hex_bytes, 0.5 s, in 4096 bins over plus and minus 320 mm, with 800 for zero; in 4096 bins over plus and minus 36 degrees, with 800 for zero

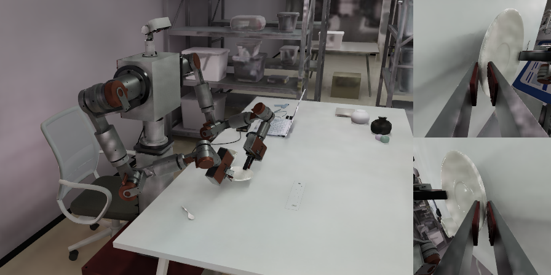R 108 830 1713, 41 75 52, -46 66 -59, 9. L 198 831 1827, -42 74 -52, -47 -67 -58, 11. Camera 889, 0 34 94, 100 0 0

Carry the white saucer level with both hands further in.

88D832908800800800FFF8886FE849800800800FFF
